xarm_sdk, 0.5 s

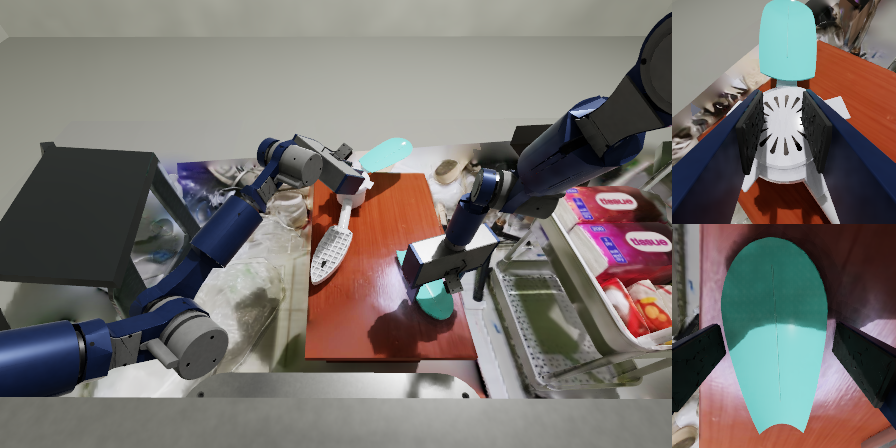R 446 -207 26, 1 0 -100, -31 95 0, 86. L 725 -45 112, 60 -49 -64, -70 -70 -12, 28. Base. Camera 120 -2 640, 63 0 -77, 0 -100 1
right.set_servo_cartesian([445.6, -207.1, 26.4, -179.8, 0.6, -161.9])
right.set_gripper_position(849)
left.set_servo_cartesian([725.0, -44.5, 111.7, -169.6, -49.7, -52.8])
left.set_gripper_position(279)
base.move(0.0, 0.0, 0.0)

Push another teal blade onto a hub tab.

right.set_servo_cartesian([445.4, -207.3, 26.4, -179.8, 0.6, -161.9])
right.set_gripper_position(694)
left.set_servo_cartesian([724.8, -44.3, 111.7, -169.6, -49.7, -52.8])
left.set_gripper_position(290)
